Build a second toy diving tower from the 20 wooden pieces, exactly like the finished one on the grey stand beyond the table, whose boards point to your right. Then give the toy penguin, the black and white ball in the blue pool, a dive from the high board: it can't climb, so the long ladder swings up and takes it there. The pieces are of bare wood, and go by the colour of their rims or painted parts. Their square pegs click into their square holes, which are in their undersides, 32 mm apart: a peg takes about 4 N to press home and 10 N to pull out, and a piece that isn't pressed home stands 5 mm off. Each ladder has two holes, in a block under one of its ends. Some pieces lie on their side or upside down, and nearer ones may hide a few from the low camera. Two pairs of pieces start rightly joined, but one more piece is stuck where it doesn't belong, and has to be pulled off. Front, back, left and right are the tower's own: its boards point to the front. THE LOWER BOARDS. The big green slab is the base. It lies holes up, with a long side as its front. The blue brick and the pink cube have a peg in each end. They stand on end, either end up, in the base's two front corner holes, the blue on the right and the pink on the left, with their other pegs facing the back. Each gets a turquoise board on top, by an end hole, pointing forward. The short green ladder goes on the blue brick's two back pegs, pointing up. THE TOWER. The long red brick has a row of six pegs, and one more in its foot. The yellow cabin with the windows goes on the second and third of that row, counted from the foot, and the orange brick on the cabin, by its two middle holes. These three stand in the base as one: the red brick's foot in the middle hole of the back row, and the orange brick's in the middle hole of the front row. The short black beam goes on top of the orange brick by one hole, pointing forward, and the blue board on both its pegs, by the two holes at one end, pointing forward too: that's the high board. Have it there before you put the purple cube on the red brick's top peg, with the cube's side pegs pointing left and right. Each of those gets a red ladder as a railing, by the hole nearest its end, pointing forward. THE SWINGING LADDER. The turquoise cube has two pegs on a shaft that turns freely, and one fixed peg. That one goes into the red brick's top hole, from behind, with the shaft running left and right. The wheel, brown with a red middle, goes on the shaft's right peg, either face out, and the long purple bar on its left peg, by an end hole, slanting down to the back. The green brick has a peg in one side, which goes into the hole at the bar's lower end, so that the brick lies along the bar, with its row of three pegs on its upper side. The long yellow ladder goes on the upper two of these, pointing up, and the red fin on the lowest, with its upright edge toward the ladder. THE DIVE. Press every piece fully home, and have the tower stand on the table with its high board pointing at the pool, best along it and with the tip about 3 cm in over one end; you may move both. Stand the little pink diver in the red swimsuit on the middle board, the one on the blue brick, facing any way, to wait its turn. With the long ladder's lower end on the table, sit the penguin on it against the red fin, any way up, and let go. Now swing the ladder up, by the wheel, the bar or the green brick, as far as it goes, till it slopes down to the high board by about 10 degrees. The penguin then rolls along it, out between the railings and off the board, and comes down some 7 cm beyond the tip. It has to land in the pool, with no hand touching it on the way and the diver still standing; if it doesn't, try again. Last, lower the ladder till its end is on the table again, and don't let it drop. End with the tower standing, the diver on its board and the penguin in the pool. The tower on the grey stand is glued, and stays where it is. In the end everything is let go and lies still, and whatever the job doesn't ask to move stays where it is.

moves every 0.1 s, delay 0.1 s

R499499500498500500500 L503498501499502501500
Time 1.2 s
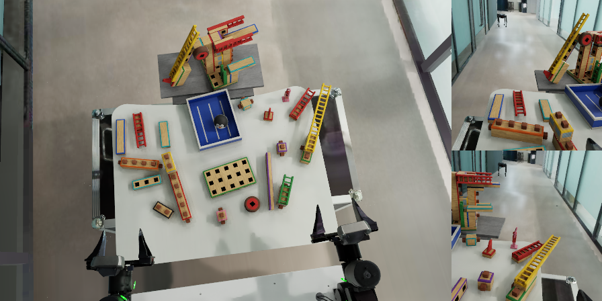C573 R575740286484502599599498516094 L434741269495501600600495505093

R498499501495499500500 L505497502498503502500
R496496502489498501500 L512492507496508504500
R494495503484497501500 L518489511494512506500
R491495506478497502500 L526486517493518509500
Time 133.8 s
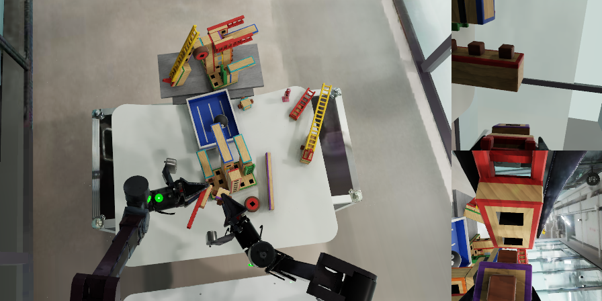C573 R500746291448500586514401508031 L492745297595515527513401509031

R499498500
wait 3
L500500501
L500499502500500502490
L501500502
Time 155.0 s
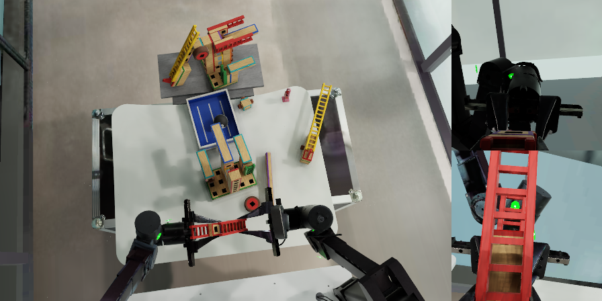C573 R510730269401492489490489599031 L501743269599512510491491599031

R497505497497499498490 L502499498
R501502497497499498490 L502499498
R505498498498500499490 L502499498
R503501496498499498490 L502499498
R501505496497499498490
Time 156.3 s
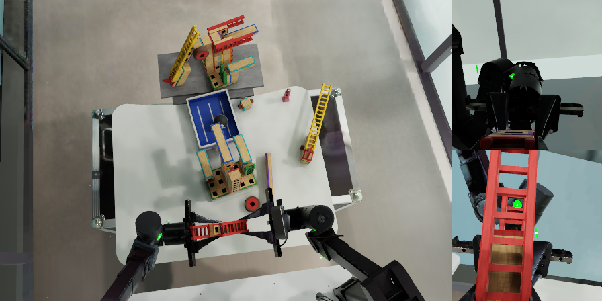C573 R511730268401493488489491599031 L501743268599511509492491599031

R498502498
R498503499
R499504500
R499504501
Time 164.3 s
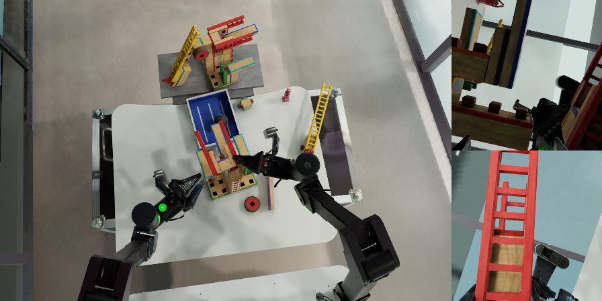C573 R508738318403499524502599512031 L487752308572504570496401510052

R505536518484504504490 L507492516511495504500
R503523508494502503490 L505494508504499501500
R501514503 L502497503
R500503500503500501490
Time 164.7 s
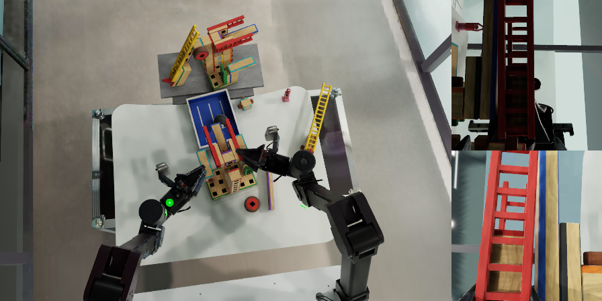C573 R510751323404501529500600496031 L489750312569500572499400501052

hold
R500496499
R500496499
R500497500
R500497500
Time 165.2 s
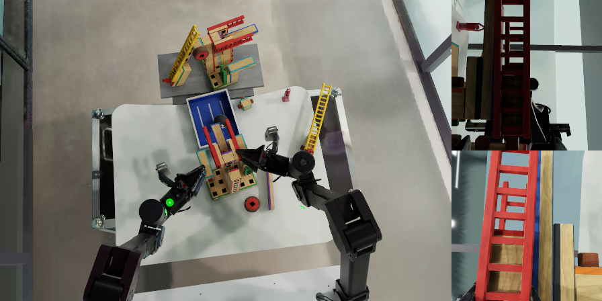C573 R510751323404500529500600497031 L489750312569500572499400501052

R500498500
hold
hold
L508500508
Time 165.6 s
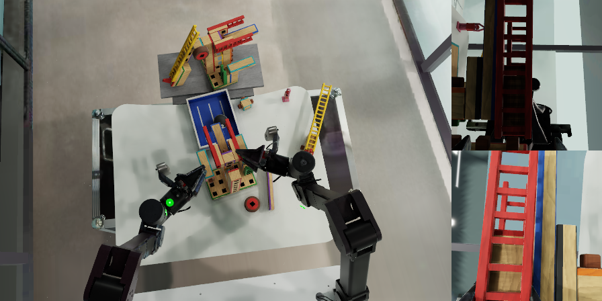C573 R510751323404500529500600498031 L489750312569500572499400501052

L516502517499500500500
L520503522
L519504522
L515503517
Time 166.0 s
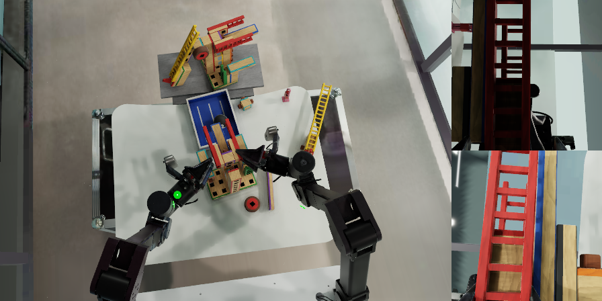C573 R510751323404500529500600498031 L496750319570500572499400500052

L511503512
L505502507
L501502503
L498500501499499500463
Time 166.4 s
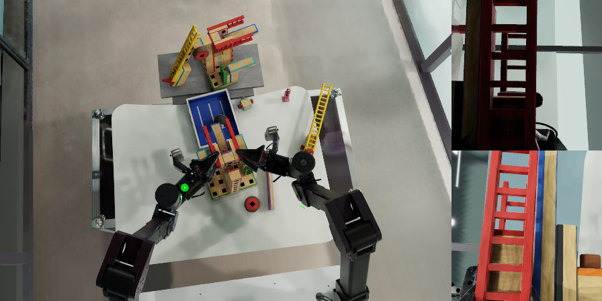C573 R510751323404500529500600498031 L499751322570500572499400501052

L497499501500499500463
L498499500500499500475
L498499500500499500485
L498499500500499500485
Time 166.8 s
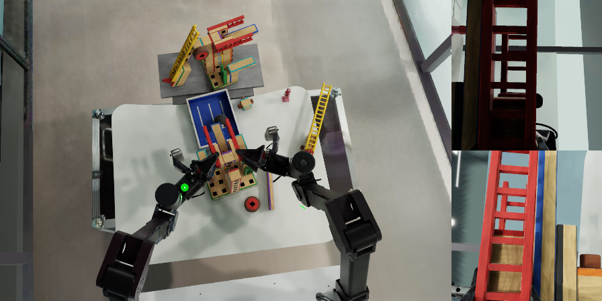C573 R510751323404500528500600498031 L499751322569500572499400501031

L498499500500499500485
L498499500
hold
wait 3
R500500500500500500523
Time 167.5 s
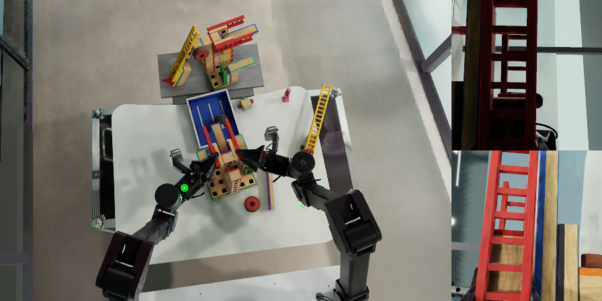C573 R509751323404500528500600499031 L498750322569500572499400501031

R500500499500500500523
R500500500500500500517
L501498499
R500502500 L501498500
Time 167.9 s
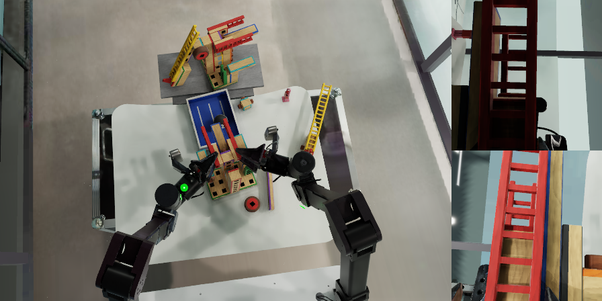C573 R509750323404499528499600500053 L498751322568501574499400502031

R500502500
L501498500
R506502498 L501498500
R512501497
R525501498501501499500
R535500500503502498500
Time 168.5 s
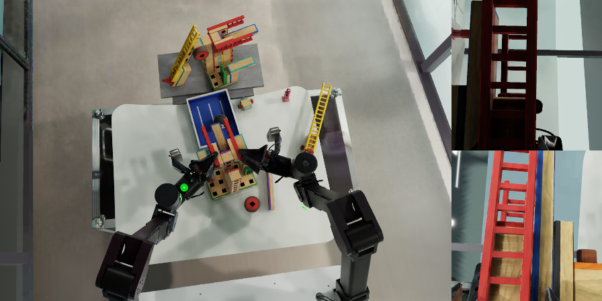C573 R514751323404500529500600498053 L498751322568501573499400502031

R521505527509508491500
R502510553513514485500
R492519567515517477500
R492529568514517472500
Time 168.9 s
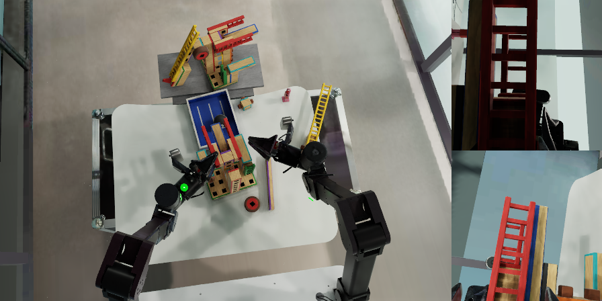C573 R518751339410509543516598513053 L498750322568500573499400501031

R496536565514515464500
R499540561514513458500
R504546550513508451520
R509549541511503447520
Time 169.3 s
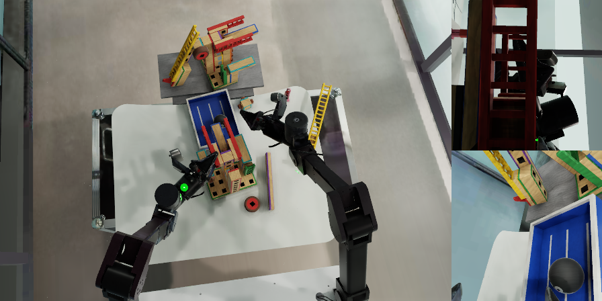C573 R517763363431538561562574524061 L498750322568500573499400501031

R515551528508496443511
R521550519505492440500
R519545511502491450500
R514540506499490461500
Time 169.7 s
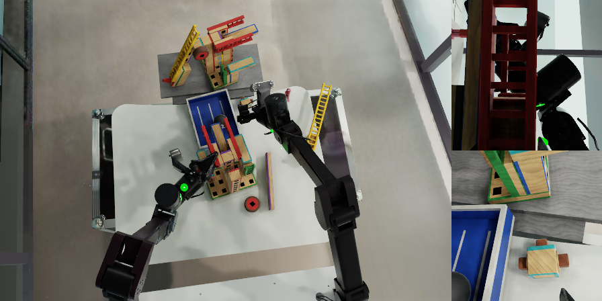C573 R523778373464570562592517534072 L498750322568500573499400501031

R507530505498494479500
R503521505498497491500
R500510503
R500504501
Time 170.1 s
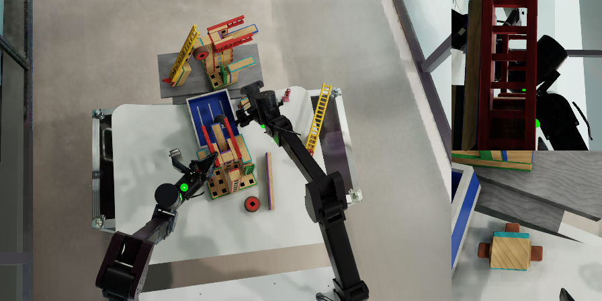C573 R524786375473576559592501540072 L498750322568500573499400501031

hold
R500503499
R500504498
R500504498
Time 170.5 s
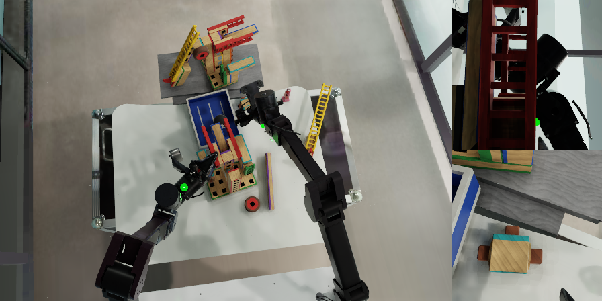C573 R524786375473576559592501540072 L498750322568500573499400501031

R501503499
R501502499
hold
hold
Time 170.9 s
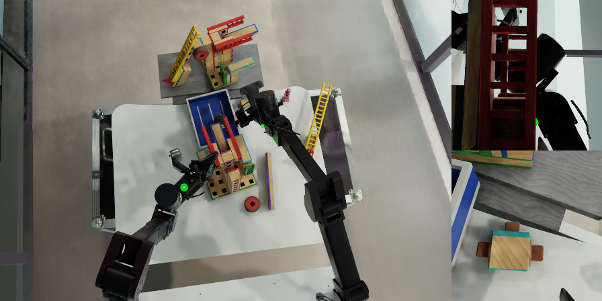C573 R524787375474577558592501540072 L498750322568500573499400501031

hold
R497508506
R494517513
R492524515
R493525515
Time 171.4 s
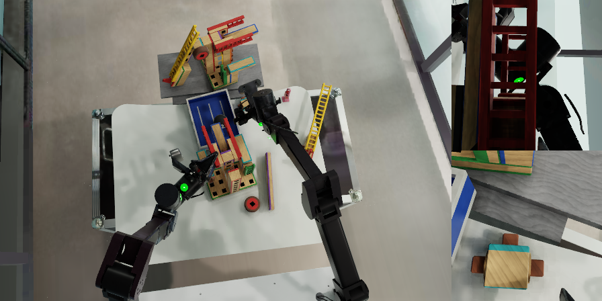C573 R522792379473576559592501540072 L498750322568500573499400501031

R494517512
R496512508
R498505504
hold
